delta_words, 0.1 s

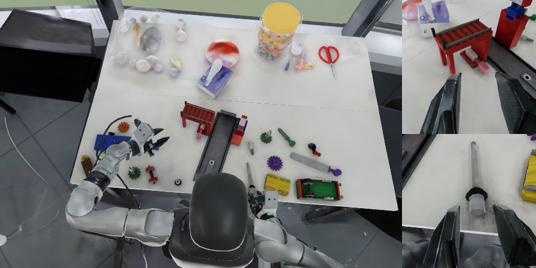R 205 969 178, -20 55 81, 97 25 7, 31. L -110 835 349, 74 38 56, 60 -1 -80, 31. Camera 993, 2 92 39, 100 -2 0

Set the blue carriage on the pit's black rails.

R left 1 down 5 away 3 tipnear 1 L right 0 tipaway 0 open 1
